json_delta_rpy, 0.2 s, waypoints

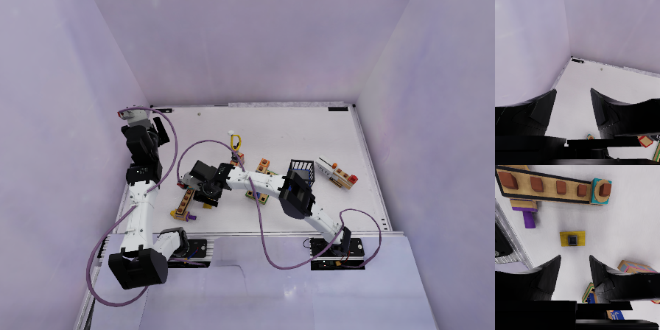R 199 193 55, 10 44 -89, 98 -19 1, 61. L 350 392 314, 93 34 -16, 34 -94 0, 70. Camera -178 27 953, 51 1 -86, 0 -100 -2

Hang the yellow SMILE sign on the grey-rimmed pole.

{"right": {"position": {"x": -1.6, "y": 7.7, "z": 3.3}, "rotation": {"roll": 2.0, "pitch": 0.4, "yaw": 2.0}, "grip": 0.76}, "left": {"position": {"x": -0.1, "y": 1.0, "z": 20.8}, "rotation": {"roll": 0.9, "pitch": -3.4, "yaw": -0.1}, "grip": 0.86}}
